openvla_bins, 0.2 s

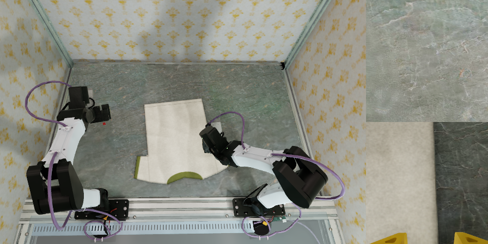R 122 76 1025, -9 -19 98, 99 -11 7, 31. L -369 -34 960, -18 -10 98, 97 -17 16, 93. Camera 987, 3 -47 -88

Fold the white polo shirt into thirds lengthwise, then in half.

128 130 132 128 128 128 83 128 128 128 128 128 128 255
